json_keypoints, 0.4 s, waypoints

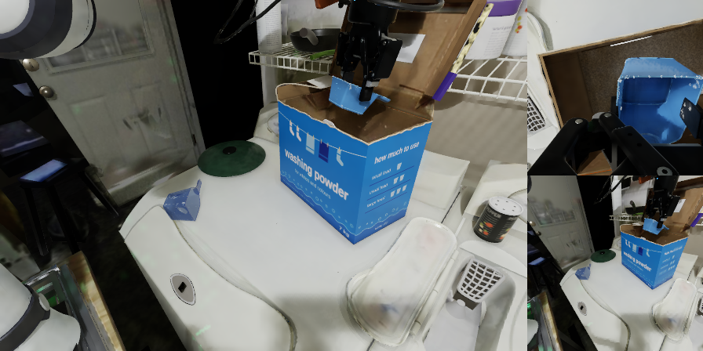R 656 -217 293, -9 5 -99, 44 90 0, 61. Camera 200 -465 454, 53 63 -57, 73 -68 -7
{"arm": {"points": [666.3, -223.2, 412.8, 637.9, -253.7, 293.2, 673.5, -181.2, 293.6]}}

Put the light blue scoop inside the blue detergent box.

{"arm": {"points": [676.2, -229.7, 287.5, 649.7, -239.2, 169.1, 668.0, -202.5, 169.1]}}
